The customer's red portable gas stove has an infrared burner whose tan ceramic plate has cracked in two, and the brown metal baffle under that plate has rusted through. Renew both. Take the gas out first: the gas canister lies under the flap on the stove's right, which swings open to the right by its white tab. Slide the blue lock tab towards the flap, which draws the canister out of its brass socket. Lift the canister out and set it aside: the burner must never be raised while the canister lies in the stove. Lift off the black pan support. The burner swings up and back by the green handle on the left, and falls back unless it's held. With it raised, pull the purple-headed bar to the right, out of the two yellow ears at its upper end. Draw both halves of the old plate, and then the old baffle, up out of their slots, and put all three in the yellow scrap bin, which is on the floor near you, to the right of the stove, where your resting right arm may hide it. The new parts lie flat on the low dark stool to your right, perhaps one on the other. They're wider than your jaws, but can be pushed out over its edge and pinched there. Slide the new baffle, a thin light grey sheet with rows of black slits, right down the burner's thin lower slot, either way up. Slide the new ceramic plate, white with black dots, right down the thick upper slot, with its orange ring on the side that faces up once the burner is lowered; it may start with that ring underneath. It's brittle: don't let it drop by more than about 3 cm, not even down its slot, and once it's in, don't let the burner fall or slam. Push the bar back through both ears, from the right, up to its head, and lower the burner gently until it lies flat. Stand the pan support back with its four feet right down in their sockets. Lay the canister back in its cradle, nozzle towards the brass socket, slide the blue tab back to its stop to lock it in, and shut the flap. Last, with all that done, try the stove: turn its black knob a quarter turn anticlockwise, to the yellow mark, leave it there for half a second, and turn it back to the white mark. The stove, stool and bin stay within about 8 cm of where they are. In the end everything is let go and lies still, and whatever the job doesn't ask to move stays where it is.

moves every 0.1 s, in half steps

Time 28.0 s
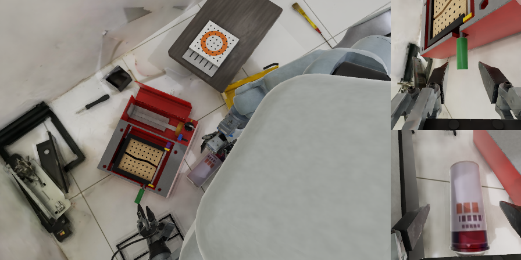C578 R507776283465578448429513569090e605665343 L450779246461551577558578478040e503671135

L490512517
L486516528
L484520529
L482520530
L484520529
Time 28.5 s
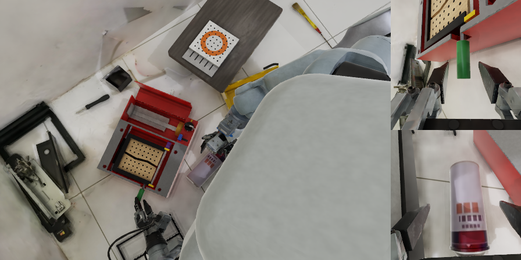C578 R507776283465578448429513569090e605665343 L446784252461551576558578477040e502677140

L487518527
L489516523
L492508513501500502461
L498504507503500500461
L501502502502500499471
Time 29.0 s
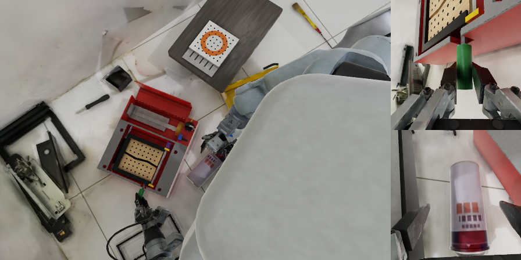C578 R507776283465578448429513569090e605665343 L444786256460550577557579478019e502680143

L501500502500500500482
L500500503500500500482
L501500502500500500482
R488482507501498504460 L498490501497500492490
R475464511501496509460 L498480501493500483490
R449428522505490516460 L495462504490500473490
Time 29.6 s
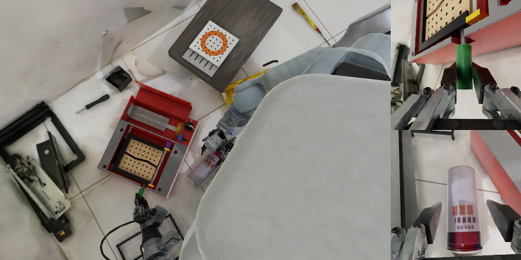C578 R504772284463577448427510567055e604663345 L445785255466557574565572474019e500678141

R431404528507486522479 L494448505489500468490
R409398549509482533491 L486440508488500467490
R403404561510478537500 L480440510488500467490
R397424583512476541500 L473440514488500467490
R393440594514474542500 L467440516488502467490
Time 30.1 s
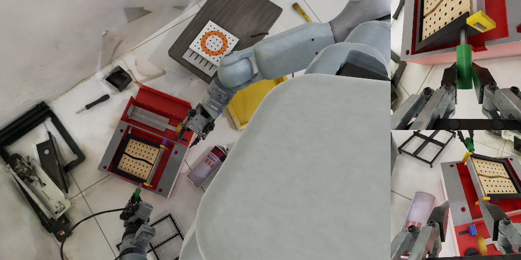C578 R485751295452569446417485554041e600658353 L444776255486574566583545468019e492673137

R397454603514474542500 L461442518489502468490
R395454604514476542500 L458444521488500469490
R407472580512482533500 L454448521488500469490
R418488557510486527500 L451450524489500468490
R446510517505492514500e463548483 L446456525489500468490
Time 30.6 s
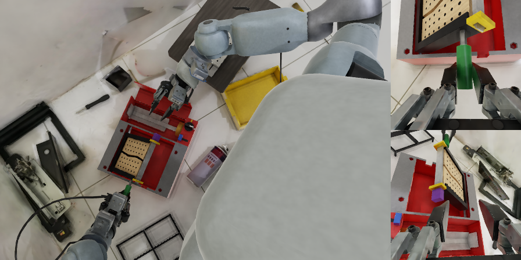C578 R462741315443558442418453534041e589666355 L439765257513582555592510463019e475677143

R468524496e474542482 L444458526489500468490
R485516489 L443464524489498471490
R493506498 L445470523490498473490
L453478520493498480490
L460484517495498486490
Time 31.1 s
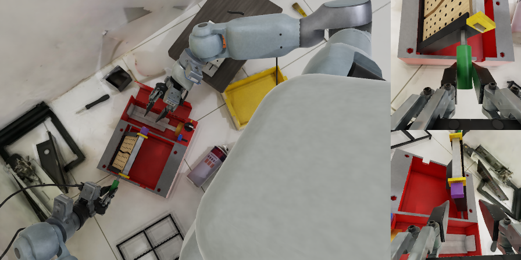C578 R458744314442557442419452533041e586671353 L431758261538581545590478463019e458680157

L474490512e464486512
L481494509e477484499
L486496505
L486496505
L486496505
L486496505
L486496505
L486496505
R495508494 L486496505
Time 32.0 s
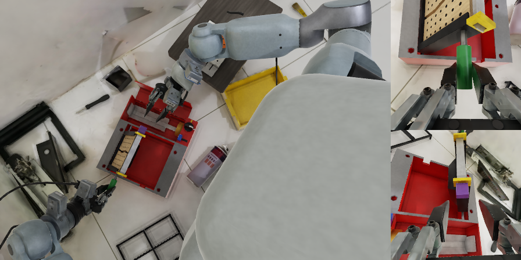C578 R457745314442558442419452533041e586671352 L429757262540580545590476464019e454679159

R488514487503502500500 L486496505
R480520480 L486496505
R478518477503502500500 L486496505
R478520477502504499500 L486496505
R478520477502504499500 L486496505
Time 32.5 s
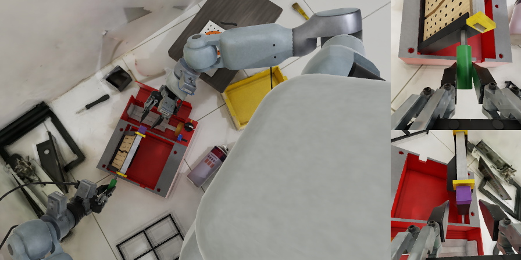C578 R453750309441559445419452534041e583676350 L429757262540580545590476464019e454679159

R480518480 L486496505
R483516483503502500500 L486496505
R490508493503502500460 L486496505
R495502494500500500460 L486496505
R499498498500500500471 L486496505
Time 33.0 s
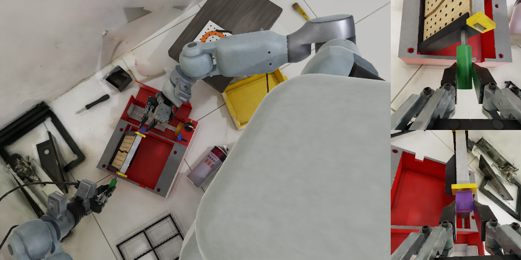C578 R450752307441560446419451534022e581679348 L429757262540580545590476463019e454679159

R499498498500500500479 L486496505
R500498500500500500479 L486496505
R502500499500500500479 L488496504
L488496504
L488496504
L488496504
L488496504
R509500519 L488496504
R517500540 L488496504
R527502564 L488496504
R531502576 L488496504
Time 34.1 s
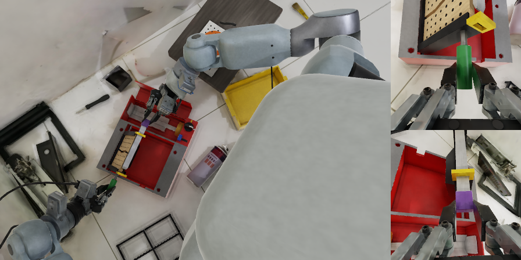C578 R453752314441560446420451534022e583676350 L429757262540580545590476464019e454679159

R532502581 L488496504
R533502582 L488496504
R532502581 L488496504
R533504582 L488496504
R531504584 L488496504
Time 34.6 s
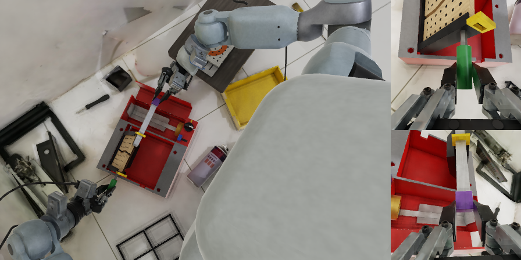C578 R461752333441560446420451534022e586669355 L429757262540580545590476463019e454679159

R531502584 L488496504
R542502574 L488496504
R552500564 L488496504
R581502510498502494490 L488496504
R603502462496502491490 L488496504
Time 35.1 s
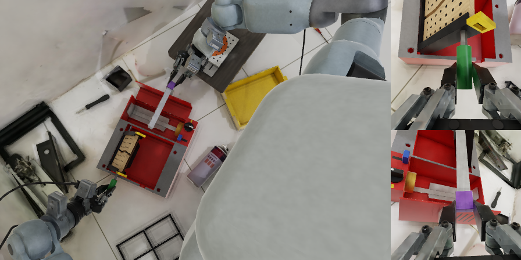C578 R476753344442561447419453535022e591662357 L429757262540580545590476463019e454679159

R580516399490498483490 L488496504
R539526370488498477490 L488496504
R496530352486498478490 L488496504
R477534351485498476490 L488496504
R467532353485498476490 L488496504
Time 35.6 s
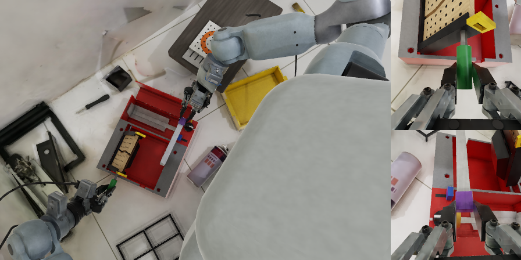C578 R482762313456567440411476538022e593666352 L429757262540580545590476463019e454679159

R464530360488498477490 L488496504
R468530365489498478490e451582449 L488496504
R469530369487498479490e448578446 L488496504
R473526396488500484490 L488496504
R479524424493500488490 L488496504
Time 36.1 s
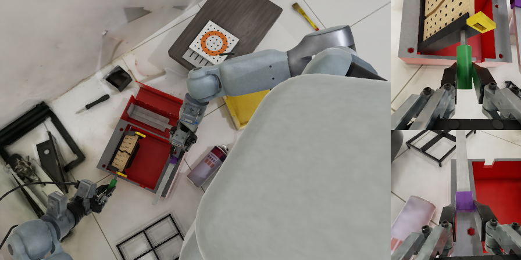C578 R475770282469568434408497539022e582683342 L429757262540580545590476463019e454679159

R488526459497500492490 L488496504
R491526474496500495490 L488496504
R498530494 L488496504
R498530497 L488496504
R496528501 L488496504
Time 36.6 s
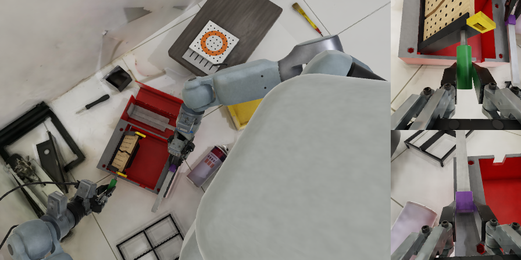C578 R474777277472568433408500539022e577687338 L429757262540580545590476463019e454679159

R496526501 L488496504
R497514502500500500519 L488496504
R498506501500500500519 L488496504
R496500501501500502517 L488496504
R497500500501500502506 L488496504
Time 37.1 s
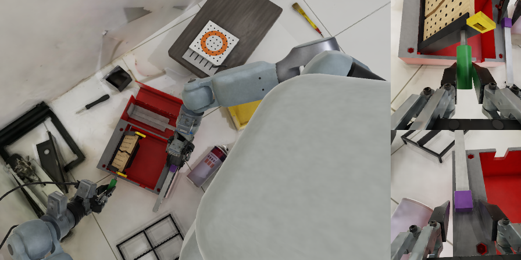C578 R474780278472569433408500539039e576688337 L429757262540580545590476463019e454679159

L488496504
L488496504
L488496504
L488496504
L488496504
L488496504
R500480503 L488496504
R500460503 L488496504
R500420507 L488496504
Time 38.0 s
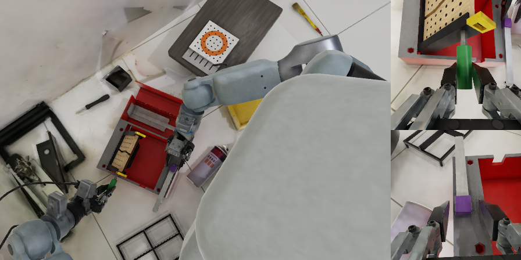C578 R474776278472569433408500539040e577687338 L429757262540580545590476463019e454679159

R501390509 L488496504
R482378516509500513482 L488496504
R465382520519502523482 L488496504
R451416521528504532487 L488496504
R445448523534504537500 L488496504
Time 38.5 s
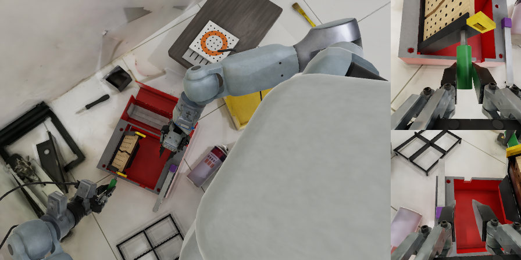C578 R468752283461573443410483540023e584679345 L429757262540580545590476463019e454679159

R444466521536504536500 L488496504
R445470520536504536500 L488496504
R438474520523502525500 L488496504
R433480520511500512500 L488496504
R437486526505502506500 L488496504
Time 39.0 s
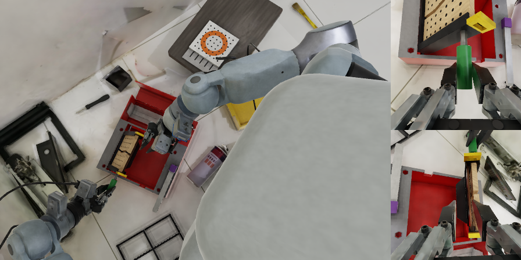C578 R453745289442572463419452534023e583681344 L429757262540580545590476463019e454679159

R455492523 L488496504
R479498513 L488496504
R489496508 L488496504
L488496504
L488496504
L488496504
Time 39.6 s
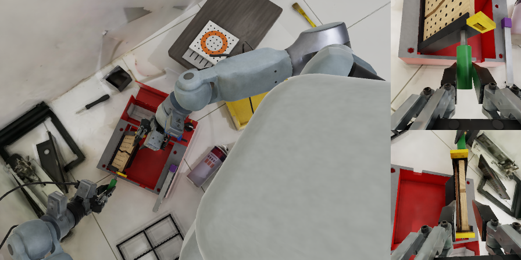C578 R447744292440572464420451534023e579683344 L429757262540580545590476463019e454679159

L488496504
L488496504
L488496504
R492516503 L488496504
R483532507 L488496504
R480540510 L488496504
R483538510 L488496504
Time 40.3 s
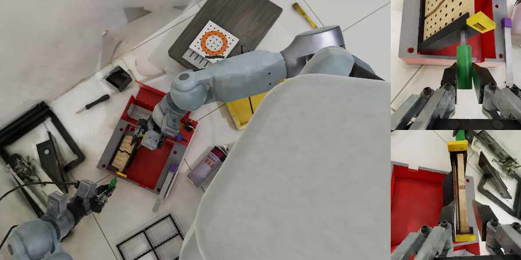C578 R445749293440571463420451535023e577684343 L429757262540580545590476463019e454679159

R486534508 L488496504
R489530505 L488496504
R494518502502500499478 L488496504
R498508501502500499478 L488496504
R500502500500500500486 L488496504
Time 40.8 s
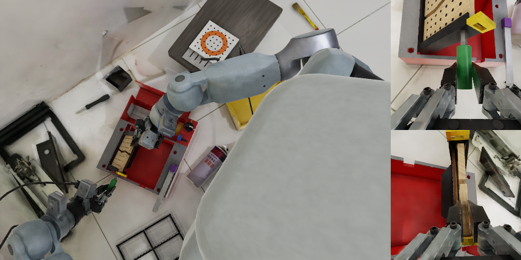C578 R442754294441572464420451534010e574686342 L429757262540580545590476464019e454679159

R501502502500500500492 L488496504
R501502502500500500491 L488496504
R501502502500500500491 L488496504
L488496504
L488496504
L488496504
L488496504
R510488497 L488496504
R517472493 L488496504
R528450487 L488496504
R534436485 L488496504
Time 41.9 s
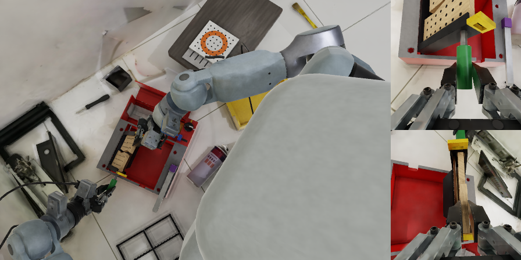C578 R445747293440572464420451535010e577683344 L429757262540580545590476464019e454679159

R541422482 L488496504
R546414479 L488496504
R547408476 L488496504
R548406475 L488496504
R557418476495500504492 L488496504
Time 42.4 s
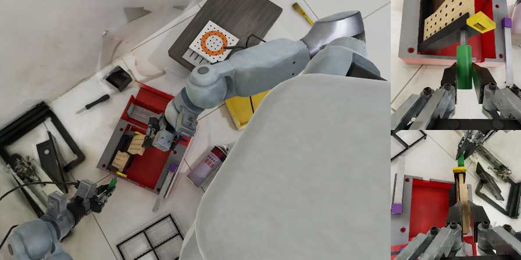C578 R455729289441572464420451535010e585676348 L429757262540580545590476464019e454679159

R565432477490504507492 L488496504
R577478483483508510492 L488496504
R584512486477512512492 L488496504
R598540495473514510492e601396486 L488496504
R601546496473516510492e579400489 L488496504
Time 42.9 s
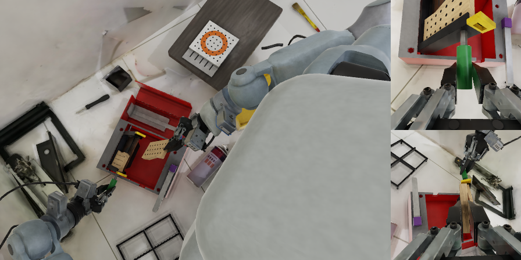C578 R472723286429557458429449549010e607656348 L429757262540580545590476464019e454679159

R609554500473518510492 L488496504
R616556497471518511492 L488496504
R631564510474520512492 L488496504
R641568520478524511492 L488496504
R644572538491526504492 L488496504
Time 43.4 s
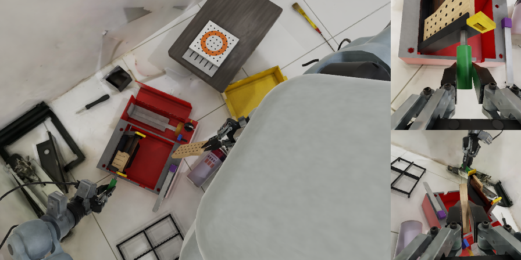C578 R499733288415535461449453572010e618640345 L429757262540580545590476464019e454679159

R640568549500526500492 L488496504
R630560566514526495492 L488496504
R622556579524528492492 L488496504
R615548587532526489492 L488496504
R613546591535526487492 L488496504
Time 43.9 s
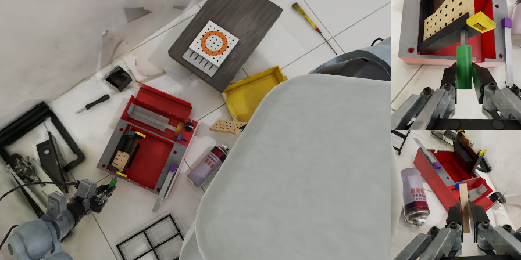C578 R532747309409541492467441573010e626633337 L429757262540580545590476464019e454679159

R610542593538526487492 L488496504
R609542591536528488492 L488496504
R609544591536528488492 L488496504
R609544594538526487492 L488496504
R599550588533524488492 L488496504
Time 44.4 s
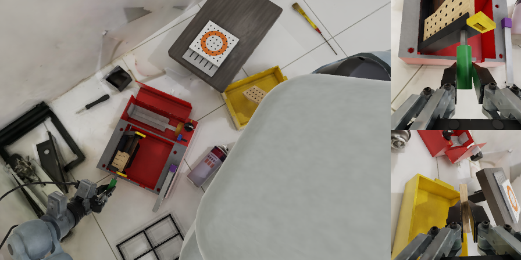C578 R558758332416546527476422558010e631634324 L429757262540580545590476464019e454679159

R587556582530522490492e512548429 L488496504
R550574555520514493492e501572437 L488496504
R522590533509506496492 L488496504
R500576517 L488496504
R499560508 L488496504
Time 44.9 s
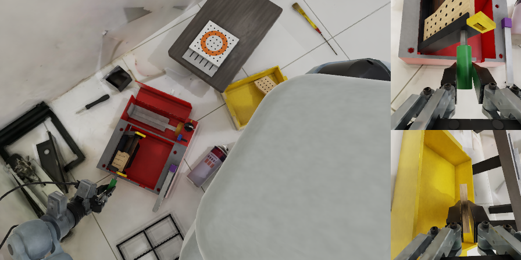C578 R567774342420545540478417551010e630649313 L429757262540580545590476464019e454679159

R498544501 L488496504
R499536498 L488496504
R500520500500500500514 L488496504
R499510498500500500514 L488496504
R499502498500500500512 L488496504
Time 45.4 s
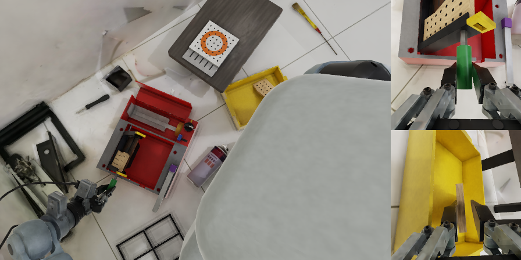C578 R567781343420545540478417550021e628656311 L429757262540580545590476464019e454679159

R498500497 L488496504
R498500497 L488496504
L488496504
L488496504
L488496504
L488496504
L488496504
L488496504
L488496504
L488496504
L488496504
R516488491 L488496504
R533478484 L488496504
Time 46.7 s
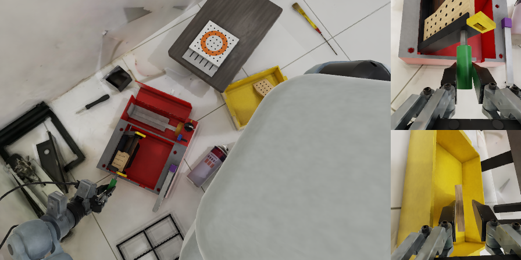C578 R568780342420545540478417551023e628655311 L429757262540580545590476464019e454679159

R531432488511500495500 L488496504
R515392497520498490500 L488496504
R488362497520498490500 L488496504
R471356494519496491500 L488496504
R421394481505490494500 L488496504
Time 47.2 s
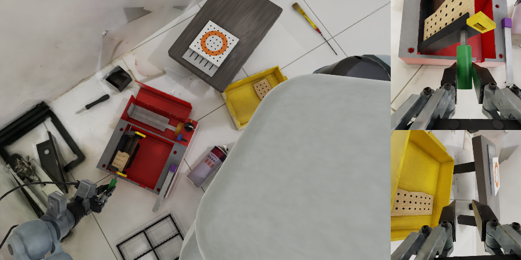C578 R569754340424547545468413537023e634631318 L429757262540580545590476464019e454679159

R383434469494484495500 L488496504
R354466466484482499500 L488496504
R351488463478480501500 L488496504
R350496464478480504500 L488496504
R349498467480480503500 L488496504
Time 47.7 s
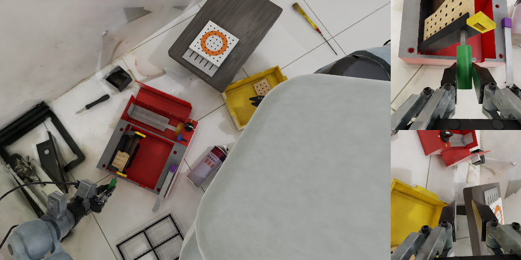C578 R536750331420555524459420544023e629627332 L429757262540580545590476464019e454679159

R350496461480480500500 L488496504
R349494457480480500500 L488496504
R352490450482480499500 L488496504
R354486446483478497500 L488496504
R357482441486478498500 L488496504
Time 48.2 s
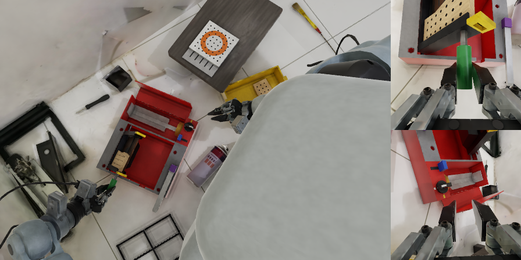C578 R505751319421561501447430548023e623638339 L429757262540580545590476464019e454679159

R358480438488480497500 L488496504
R364478429488478494500 L488496504
R364474426490478493500 L488496504
R366472422491478491500 L488496504
R368470418491478491500 L488496504
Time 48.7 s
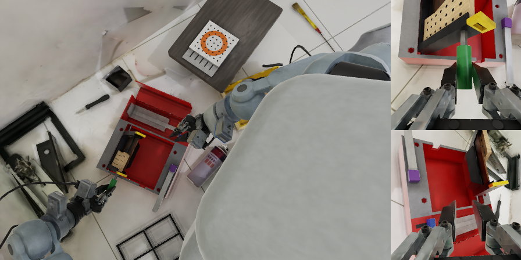C578 R472748297431568478430443543023e607668336 L429757262540580545590476464019e454679159

R371470418491478491500 L488496504
R375474421493478490500 L488496504
R390480437495482494500 L488496504
R405486451496486495500 L488496504
R431500474500494497500 L488496504
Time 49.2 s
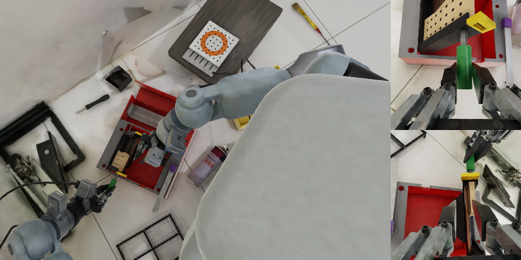C578 R446744279441572463420451535023e579690333 L429757262540580545590476464019e454679159

R449502488 L488496504
R479506498 L488496504
R491502501 L488496504
R498502504 L488496504
R498502504 L488496504
R498502504 L488496504
L488496504
L488496504
L488496504
L488496504
L488496504
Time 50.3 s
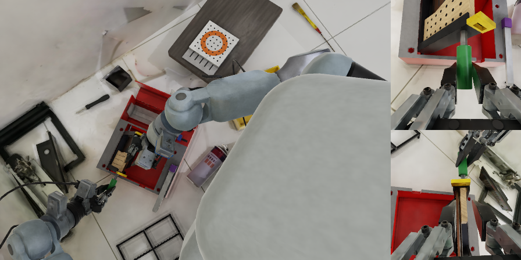C578 R442744279441572464420451534023e573692332 L429757262540580545590476464019e454679159

L488496504
R491516504 L488496504
R483532507 L488496504
R481540509 L488496504
R483536507 L488496504
R485530506 L488496504
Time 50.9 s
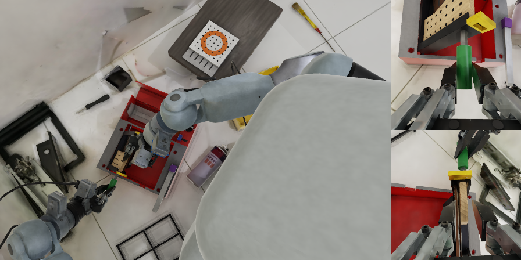C578 R438751280441572464420451534023e571694330 L429757262540580545590476464019e454679159

R488528507 L488496504
R492516503500500500478 L488496504
R498508501499500498478 L488496504
R499500498500500500487 L488496504
R500500500500500500492 L488496504
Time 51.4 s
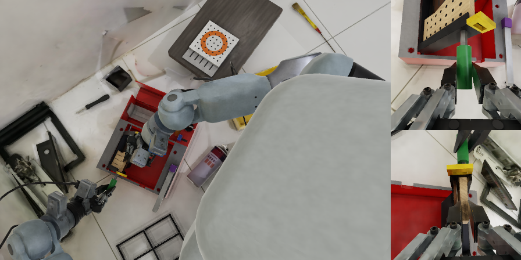C578 R437754281441572464420451534010e569694330 L429757262540580545590476464019e454679159

R500500500500500500492 L488496504
R500500500500500500492 L488496504
L488496504
L488496504
L488496504
L488496504
R508486497 L488496504
R515472494 L488496504
R526450488 L488496504
R534438485 L488496504
R540422480 L488496504
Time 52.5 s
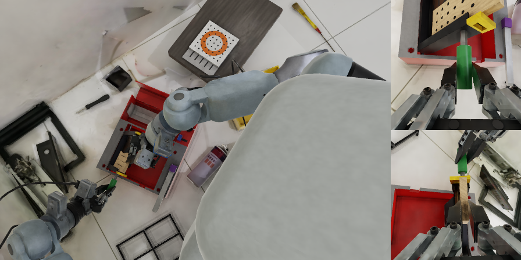C578 R442744279441572464420451534010e573692332 L429757262540580545590476463019e454679159

R543414478 L488496504
R545408477 L488496504
R545408477 L488496504
R553418478495502504492e552486489 L488496504
R562428480490502507491e576480479 L488496504
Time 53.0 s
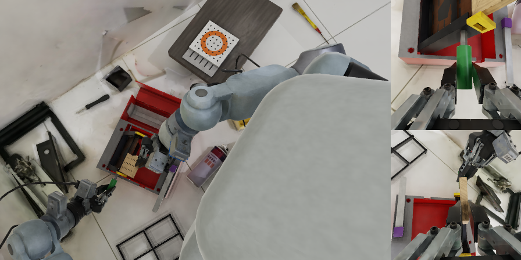C578 R454724274440571463421451536010e583687333 L429757262540580545590476463019e454679159

R576474489481506511492 L488496504
R580510498475510516492 L488496504
R597542504472514513491 L488496504
R600548504472514513492 L488496504
R606554506471514514491 L488496504
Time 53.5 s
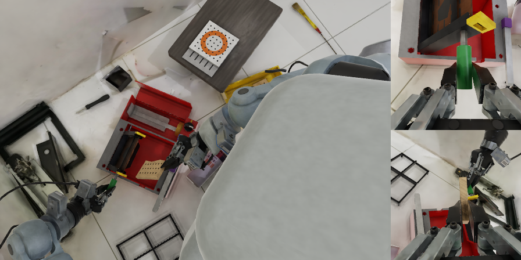C578 R472725273425549455434448554010e613667329 L429757262540580545590476463019e454679159

R610558508469514515492 L488496504
R625566522475516513492 L488496504
R635572535479518513492 L488496504
R637572551491520509492 L488496504
R632572565502522503492 L488496504
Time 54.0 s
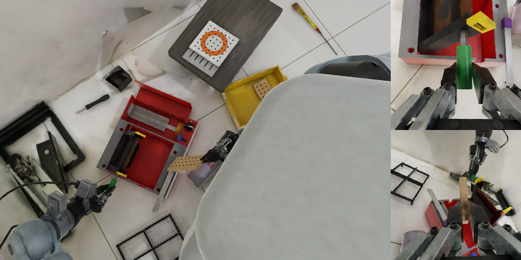C578 R501737281412529461452449571010e626649326 L429757262540580545590476463019e454679159

R619560581516522498492 L488496504
R612556592527520493492e518444501 L488496504
R605546599534520492492e513446508 L488496504
R605548596536520491492 L488496504
R603544600535522490492 L488496504
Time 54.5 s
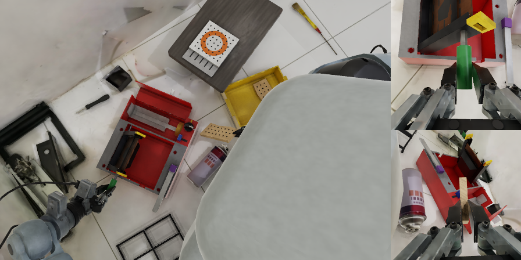C578 R526749305408538487463432564010e631638323 L429757262540580545590476463019e454679159

R602544602536522488492 L488496504
R600542603537520490492 L488496504
R600542603536520491492 L488496504
R592552596534520492492 L488496504
R583562586530518493492 L488496504
